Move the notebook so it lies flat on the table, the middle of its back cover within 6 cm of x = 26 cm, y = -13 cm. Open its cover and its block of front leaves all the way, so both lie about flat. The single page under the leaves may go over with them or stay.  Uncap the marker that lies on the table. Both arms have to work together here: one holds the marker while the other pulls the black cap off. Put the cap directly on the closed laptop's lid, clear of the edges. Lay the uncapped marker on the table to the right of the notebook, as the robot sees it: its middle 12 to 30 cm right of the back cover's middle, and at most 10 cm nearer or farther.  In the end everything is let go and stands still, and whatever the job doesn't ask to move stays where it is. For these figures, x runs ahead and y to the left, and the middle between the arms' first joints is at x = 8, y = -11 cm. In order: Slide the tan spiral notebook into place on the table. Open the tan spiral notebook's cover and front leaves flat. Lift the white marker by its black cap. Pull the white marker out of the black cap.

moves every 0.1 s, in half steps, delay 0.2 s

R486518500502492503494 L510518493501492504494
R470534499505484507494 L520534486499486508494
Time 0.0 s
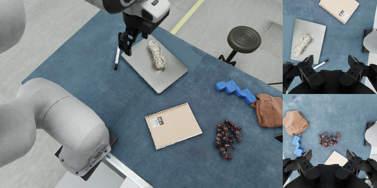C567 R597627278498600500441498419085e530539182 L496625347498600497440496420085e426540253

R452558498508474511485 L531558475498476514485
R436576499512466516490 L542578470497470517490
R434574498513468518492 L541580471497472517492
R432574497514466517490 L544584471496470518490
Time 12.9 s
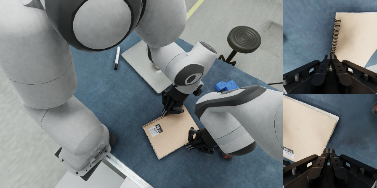C567 R546694273456588485572525436001e552535234 L523691308468586461555484418001e477541306

R489466530510458515499 L489498429501456494499
R488468531508464514499 L496498436502462496499
R485472530508468514499 L504496443502466496499
R483474527506474513499 L515502455502474496499
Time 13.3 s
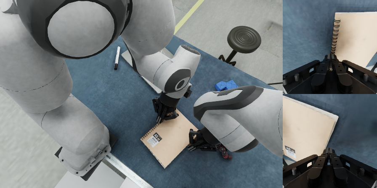C567 R548693271459588476584526453001e553535234 L517691300477586454572483432001e473538301

R482476523505480514499 L522506465501482494499
R480478520505486514499 L530514476501488494499
R477480516504492512499 L534518483501492494499
R477482512502494513499 L538520488499494496499
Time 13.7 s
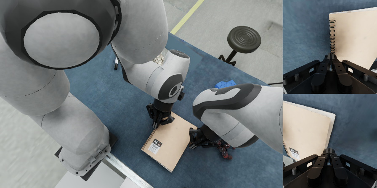C567 R549692273461588473589528463001e553535234 L513692295482586453579484441001e471536297

R477482509501494512499 L540524487499496496499
R476484507501494512499 L540526487499496496499
R476484507501494512499 L540528487499496496499
R477484506501494512499 L540524487
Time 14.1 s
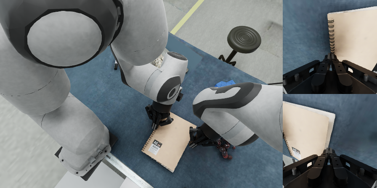C567 R549692274461588473589528464001e553535234 L512694294483587453580484442001e472537298

R477484506501496512499 L540518487
R477484506501496512499 L541514488
R479486505501496512499 L541510488
R478486503503496510499 L542508490
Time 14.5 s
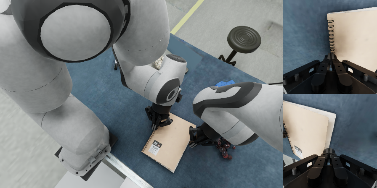C567 R548691274461588473589528464001e553535234 L512696294483587453580484442001e473538300

R478486503503496510499 L542506490
R478486503503496510499 L542506490
R478486503503496510499 L542506490
R478486503503496510499 L542506490
R481506508497494507499 L533506488498486497499
R485526510493492505499 L528508485499476498499
R485526510493492505499 L527508486499478498499
R483528510491502501499 L526506489500484497499
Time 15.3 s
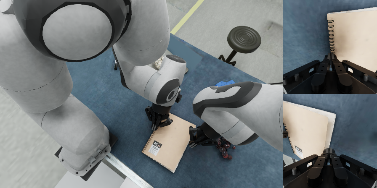C567 R549692274461588473589528464001e553535235 L512697294484587453581484444001e474538301

R483526510490512500499 L527506493500492497499
R483522507489524498499 L524506495499494496499
R486518505489530495499 L519506499499496496499
R491514504493524497499 L514506502
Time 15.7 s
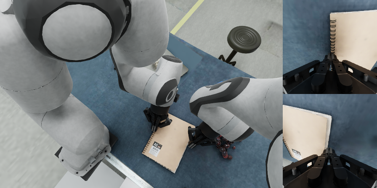C567 R549696274463587468589524462001e552538242 L512697293487587452585484449001e474538301

R496510501497516500499 L508506504
R497512500498510501499 L506506505
R499512498498508501499 L506506505
R496512501500508503499 L510506503
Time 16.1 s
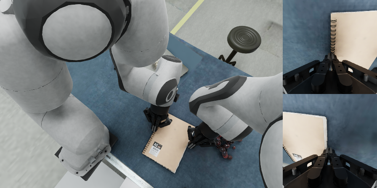C567 R549697274462587468586521453001e552539244 L512697293487587452585484450001e474538301

R492512503500508503499 L513506501
R487512506500506503499 L518506497
R483512510500506503499 L524506495
R477512512500506503499 L527506493
R472512515500506503499 L530506491
R472512515 L530506491
R472512515 L530506491
R472512515 L530506491
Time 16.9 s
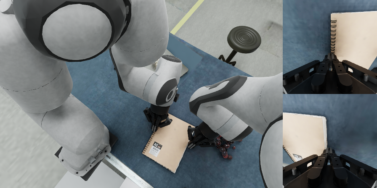C567 R549697274462587468585520452001e552539244 L512697293488587452585484450001e474538301

R472512515 L530506491
R472512515 L530506491
R472512515 L530506491
R472512515 L530506491
R472512515 L530506491
R472512515 L530506491
R480510510 L522504497
R487506502 L514504500
R496506498 L510504503
R503506493 L506504505
R506508491 L506504505
R509508489 L506504505
R509510489 L506504505
R509510489 L506504505
R507512490 L511504502
R506512491 L517504496
R506512491 L522504489
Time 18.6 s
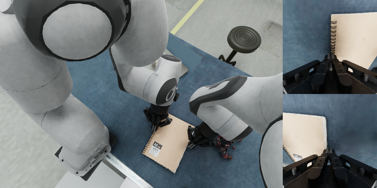C567 R549697274462587468585520452001e552539244 L512697294489587452585484451001e474538301

R504512492 L526504484
R498512497 L532504482
R492512499 L537504479
R490512500 L538504478
R485512503 L538504478
R480512507 L538504478
R475512510 L538504478
R473512510 L538504478
R473512510 L538504478
R473512510 L538504478
R473512510 L538504478
R473512510 L538504478
R473512510 L538504478
R473512510 L538504478
R473512510 L538504478
R473512510 L538504478
R482506506 L528504487
R490502500 L518504497
R499498496 L512504499
R506496491 L505504504
R511496487 L505504504
R515496487 L505504504
R515500487 L506504501
R512504486 L506504501
R511508487 L507504500
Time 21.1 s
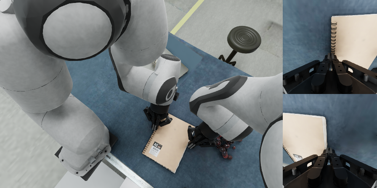C567 R549697274462587468585520451001e552539244 L512697294489587452585483451001e474538301

R506510491 L509504499
R503508493 L513504494
R502506496 L519504489
R502506496 L524504485
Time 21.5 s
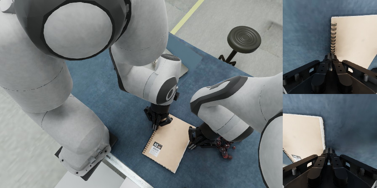C567 R550698273462587468585519451001e552539245 L513697294490587452585483451001e474538301

R502506496 L529504482
R502506496 L529502479
R499506496 L534502476
R494506499 L534502476
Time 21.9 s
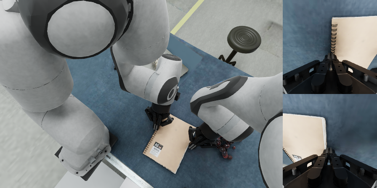C567 R550698273462587468585519451001e552539245 L514697294490587451585482451001e474539302

R490506503 L534502476
R488506504 L534502476
R483506507 L534502476
R477506509 L534502476
R475506510 L534502476
R475506510 L534502476
R475506510 L534502476
R475506510 L534502476
R475506510 L534502476
R475506510 L534502476
R475506510 L534502476
R475506510 L534502476
R475506510 L534502476
R472502513 L534502478
R468500513 L535500480
R468494513503498505499 L535500480
R466490514506496505499 L533500481
R466482514507490507499 L533500481
R467474516510484510499 L533500481
R467466516514478512499 L532500482
R467458516515476514499 L532500482
R466458517513480515499 L532500482
R466454517513482515499 L532500482
R464450516514482517499 L530500484
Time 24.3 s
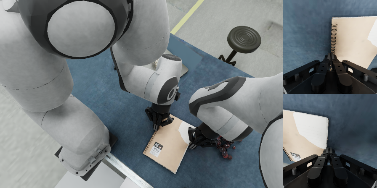C567 R550698273464587467588521458001e552539244 L514697294490587451585482451001e474539302

R466448514513482518499 L529500482
R465446513514482520499 L529500482
R465444513514482520499 L529500482
R465448513512484521499 L529500482
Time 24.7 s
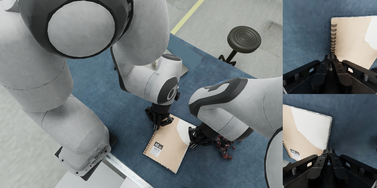C567 R550696274465588467591523466001e552538242 L514697294490587451585482451001e474539302

R464452511510488517499 L529500482
R464458511509492516499 L529500482
R465462510508496514499 L529500482
R465466510506496515499 L529500482
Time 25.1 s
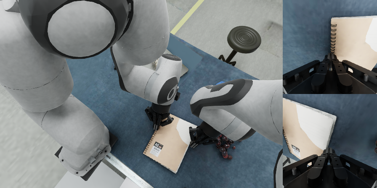C567 R550693274465588467592526472001e552537239 L514697294490587451585482451001e474539302

R465466510506496515499 L529500482
R465468510506496515499 L529500482
R465468510505498514499 L529500482
R465468510505498514499 L529500482
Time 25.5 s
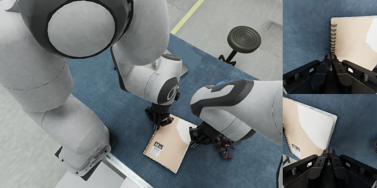C567 R550693274465588467592527473001e552536238 L514697294490587451585482451001e474539302

R462468515505498514499 L526500484
R460466519505498514499 L522500487
R455458520506498515499 L522500487
R453448521507498517499 L522500487
R449436522508498519499 L522500487
R446428521510498520499 L524500485
R442420522511498522499 L528498485
R439414521512498523499 L530498484
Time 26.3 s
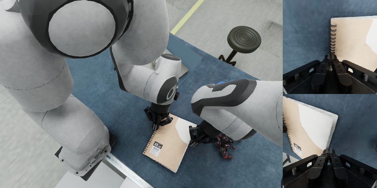C567 R549691275464588468592528473001e553535235 L513698295490587451586483452001e474539302

R432412522511498526499 L533498484
R426412523514498527499 L534496483
R417414528515498528499 L534496483
R410418529514498527499 L536496482
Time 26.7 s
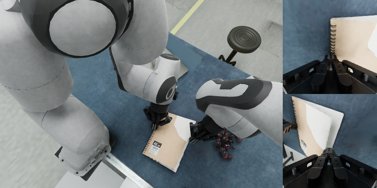C567 R547683277459586470590534474001e553534228 L512698295490587451586483452001e474539302

R402424535513500525499 L534498483497502492499
R397430539512500523499 L533498484492502486499
R390440542508500519499 L531498485487500478499
R387450544506500513499 L528498485482500471499
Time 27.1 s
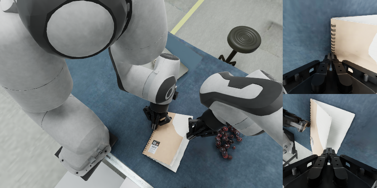C567 R542675280454585473588541476001e553532220 L512698295490587451585482451001e474538302

R388464546501502504499 L527498486480500465499
R393478542497502500499 L523498488477500460499
R405496536494502495499 L512486499474500460499
R419510528491502491499 L501472509474500460499
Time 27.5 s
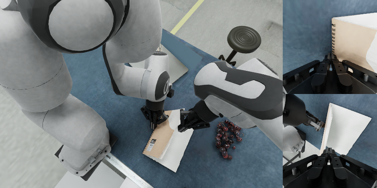C567 R532665285451584475587544478001e552532214 L511698296502584445582468453001e472538304

R441520517490502490499 L491452526477502467499
R457528509490502493499 L482434540480500472499
R468532503490502493499 L473422551485500476499
R480534497492502496499 L473434539491502484499
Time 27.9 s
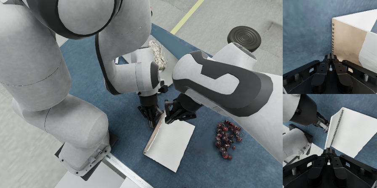C567 R521661291456586474589539477001e550532215 L510696298516575436574448458001e469539308

R485534496493502497499 L471428538494504487499
R487534495494500499499 L470424536493506490499
R485534496 L469414542493506490499
R488534494 L474430533495504493499
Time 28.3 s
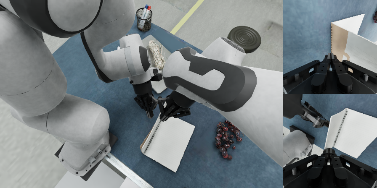C567 R517661293458586472590537476001e549532218 L507687306525570433569439462001e462536305

R485532496 L478436528
R482532498 L481440521
R475530503 L479456512
R469528505498502504499 L477470509
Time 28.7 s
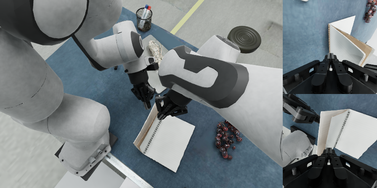C567 R514661295458586472590536477001e548532220 L505679312528568432566435463001e458534299

R463528510499502506499 L473486504497502507499
R459526515500502510499 L471494501499502508499
R461496518502502513499 L468502503498502511499
R468470520506502515499 L462508505500502514499
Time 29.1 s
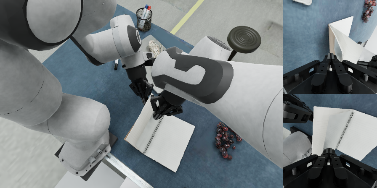C567 R510664295459586471591535477001e547532223 L503676315528568432566435462001e457533297

R487462519505510514499 L454524511503502518499
R505460514503516510499 L448540517505502521499
R525458507497530507514 L446558517507500524499
R541454505494542502500 L444570515508500529499
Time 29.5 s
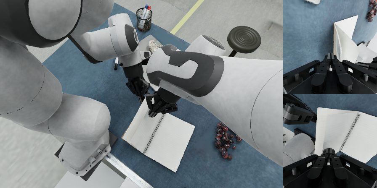C567 R507664298456586472589537475001e546533225 L498678318524571433568438460001e456533298

R555450505493550500507 L453574509507500527499
R566450502492554499500 L460576506507500527499
R566458500492554499500 L463564504506500525499
R564464496490554497500 L466554504507500524499
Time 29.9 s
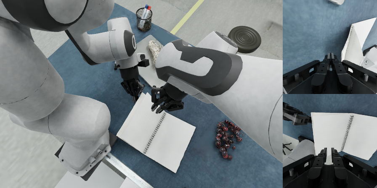C567 R512660302454586478584534458010e548532222 L491687322517577438574448457001e457535304

R563472495490554497508 L455530513506500523499
R562478497491554494508 L445512522507502520499
R566482500491552494509 L447486543513492518514
R568484503491552491500 L455470564520484518505
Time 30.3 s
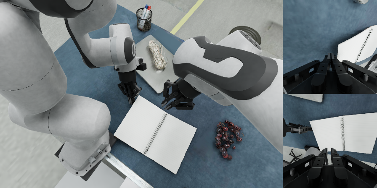C567 R520656304452586486570529434013e550532217 L486694324510580441578457455001e458537311

R552486497494538495500 L471468553518484514500
R550488498495536496500 L473458559522482514504
R550488498495538496500 L472452564526480516507
R547488496497532495500 L472458554523482515505
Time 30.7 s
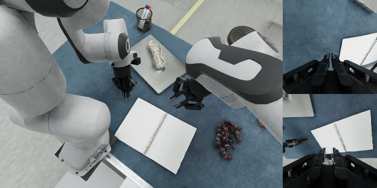C567 R528655307453588493554522419019e551531214 L480693332509584447583464457007e456536309

R552488497495536493507 L470458561526478516505
R555486498495538493507 L466462566528476515507
R547488496497534495505 L469470554525478514506
R551488496495536496500 L466476559525476514507
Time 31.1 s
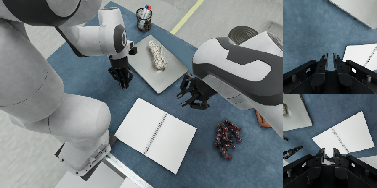C567 R535655309455589498539517410023e551531213 L478688342510590458589473462017e454534303

R556488497494540495500 L465482564527474517507
R548490495495532496500 L469488549522480514505
R549488497495534493507 L468494555523478515507
R553488499494538495507 L469500564525476514507
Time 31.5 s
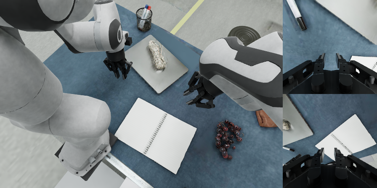C567 R541655311458591502523513403026e551531212 L474685353509595472594482470027e453533299

R545488497497534495505 L472500554522478514507
R549488500495536493500 L474508560524476513506
R552486500494538495500 L473514566524476513506
R545488497494532495500 L478514555520480510505
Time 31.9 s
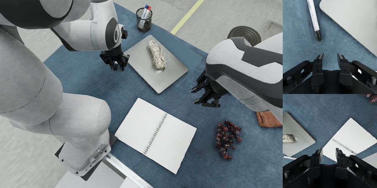C567 R548654312462592506506509401033e551531212 L470685363506599485597490478035e452534300

R550486501494536495507 L482516550516482508500
R553486506494540492507 L485514548513482508500
R545486505495532493506 L491510539512486506500
R542486504497530495500 L497506527506490505500
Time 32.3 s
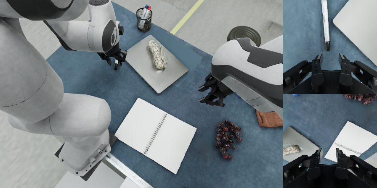C567 R554654314466594508488504401037e551531211 L466686371503600496599497487040e451534304

R538488502495528496500 L502504513502494503500
R538490502495526496500 L503500508
R536492502495524496500 L503500505
R529494499498518497500 L502498503
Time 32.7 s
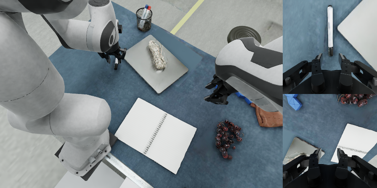C567 R559653315471595510473502404040e551531211 L465687375501600499600499491040e451535307

R527494500498516497505
R527496500498514497505
R527496500498516497500
R530496501496516498500
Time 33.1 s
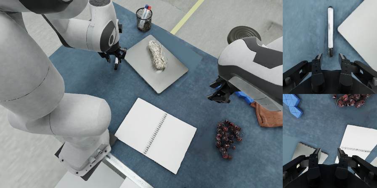C567 R563653316473596511464501407044e551531211 L465687375501600499600499492040e451535307

R524498500497512500500
R519498499499508498500
R515498497
R512498496
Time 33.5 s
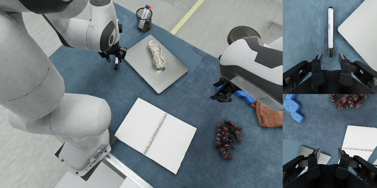C567 R565652317475596512458500409045e550531212 L465687375500600499600500492040e451535307

R511498495
R511498495
R511498495
R507498495
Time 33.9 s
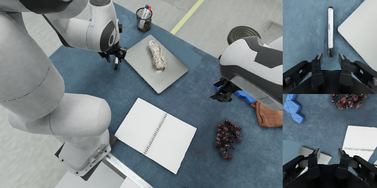C567 R566652317476596512457500410045e550531212 L465687375500600499600500492040e451535307

R502498496
R498498497
R498498497
R498498497
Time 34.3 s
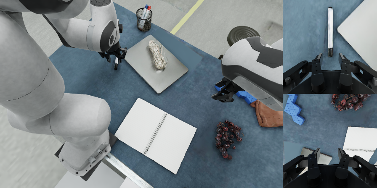C567 R567652317476596512456501410045e550531212 L465687375500600499600500492040e451535307

R498498497
hold
hold
hold
hold
hold
hold
R499500496
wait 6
L501518502
L502532503
L503540505
L504544509
L505542511
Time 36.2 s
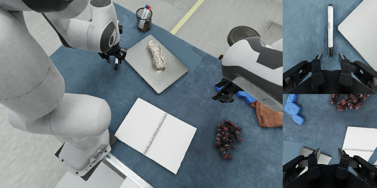C567 R566652316476596512457501410045e550531211 L465689374500600498600500492040e451536309

L505536511
L504530512
L504522512
L503520510506498498496
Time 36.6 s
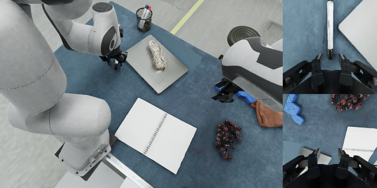C567 R567652316476596512456501410045e550531211 L465694374500600497600500492040e452538315

L503520510506498498500
L504520509
L504516509
L504510509
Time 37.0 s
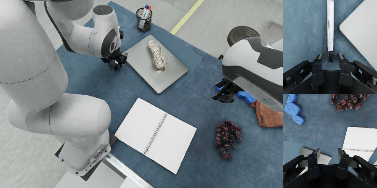C567 R567652316476596512456501410045e550531211 L465697374500600498600500492036e452540318

L504504509
L504502509
L503500510
L504500509
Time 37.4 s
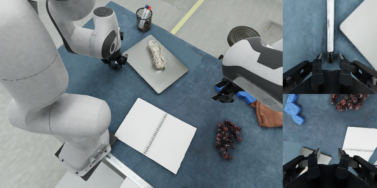C567 R567652316476596512456501410045e550531211 L465698374500600497600499492036e453541320

L502502506
L502502503
hold
hold
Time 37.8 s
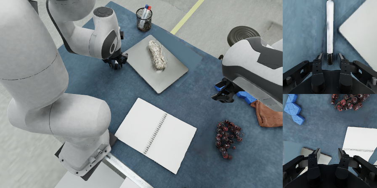C567 R567652316476596512456501410045e550531211 L465698376501600499600499492036e453541320

hold
hold
hold
L499498498500502500464
L499498498500502500464
